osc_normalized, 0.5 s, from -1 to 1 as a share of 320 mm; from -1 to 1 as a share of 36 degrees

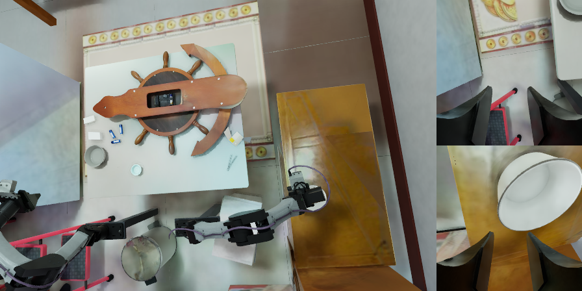R 65 -717 -94, 0 -25 -97, 13 -96 25, 41. L 207 422 215, 64 5 -76, -15 -97 -19, 44. Camera 231 -523 1059, 12 16 -98, -8 -98 -17

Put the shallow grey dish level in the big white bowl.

[0.015, -0.045, 0.117, -0.116, -0.040, 0.003, -0.07, 0.000, 0.000, 0.000, 0.000, 0.000, 0.000, -0.01]
